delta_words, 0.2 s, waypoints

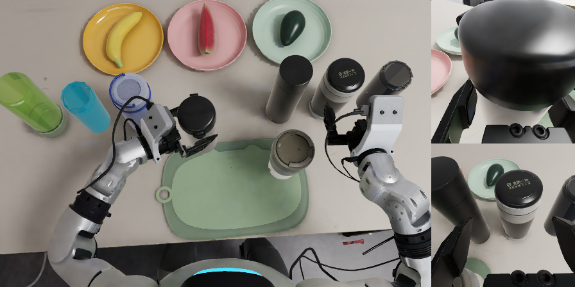R 249 722 272, -7 43 90, 100 7 4, 82. L -22 781 262, 87 18 46, 47 0 -88, 65. Camera 939, 0 96 27, 100 0 0

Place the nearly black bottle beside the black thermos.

R right 0 tipaway 0 open 1 L right 41 down 9 away 48 tipnear 1 ccw 10 tipleft 1 close 41
